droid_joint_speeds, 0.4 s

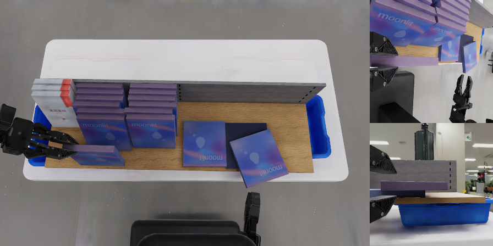R joints 27 -35 62 -115 -144 -69 70, 207 -207 123, 99 -17 1, 1 1 -100, 37. L joints 9 105 -21 -101 58 -21 -65, 318 319 271, -8 -76 -64, -99 0 11, 19. Camera 165 3 1002, 30 1 -95, 2 -100 0

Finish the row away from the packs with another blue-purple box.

[-0.04, -0.01, 0.00, -0.01, 0.01, -0.01, -0.05, 0.63, 0.00, 0.00, 0.00, 0.00, 0.00, 0.00, 0.00, 1.00]
